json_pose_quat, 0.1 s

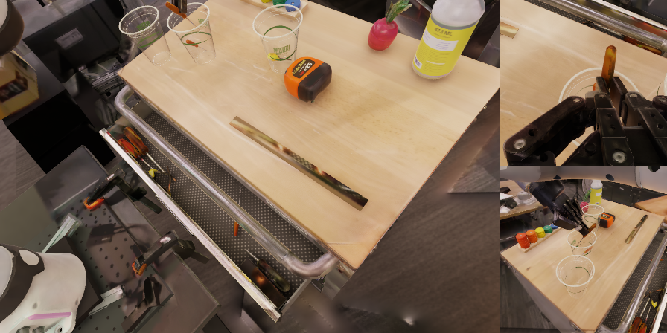R 549 166 140, -61 -28 -74, -44 90 3, 10. Camera 320 -372 451, 20 46 -86, 71 -68 -20
{"arm": {"position": [0.549, 0.166, 0.140], "rotation": [0.355, 0.216, -0.907, 0.070], "gripper": 0.010}}

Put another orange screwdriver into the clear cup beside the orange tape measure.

{"arm": {"position": [0.555, 0.160, 0.118], "rotation": [0.348, 0.214, -0.909, 0.079], "gripper": 0.000}}
